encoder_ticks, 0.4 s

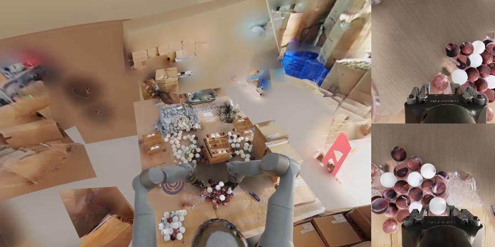R joints -136 -70 47 87 154 -32 12, 476 -257 65, -1 0 -100, 16 -99 0, 36. L joints 157 84 -68 -63 -144 33 5, 529 -68 34, 1 -41 -91, -48 -80 35, 45. Camera -51 68 1310, 70 -4 -71, -8 -100 -2
505,1255,2586,3037,3803,1680,2180,36,3831,3001,1278,1336,412,2424,2109,45

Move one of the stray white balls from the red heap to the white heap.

543,1262,2586,3062,3815,1669,2186,25,3802,2981,1278,1297,407,2426,2103,46
